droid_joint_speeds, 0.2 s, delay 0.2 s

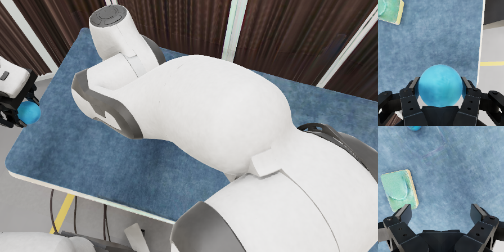R joints 28 23 19 -107 -9 129 34, 445 201 164, 0 0 -100, -46 -89 0, 85. L joints 18 -25 16 -155 9 131 71, 316 455 212, 0 0 -100, -100 -1 0, 57. Camera 105 -55 860, 41 13 -90, 29 -96 0

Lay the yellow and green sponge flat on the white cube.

[0.15, 0.43, -0.01, 0.55, -0.13, -0.12, -0.13, 0.00, -0.01, 0.01, -0.01, 0.01, -0.01, 0.01, -0.01, 0.80]
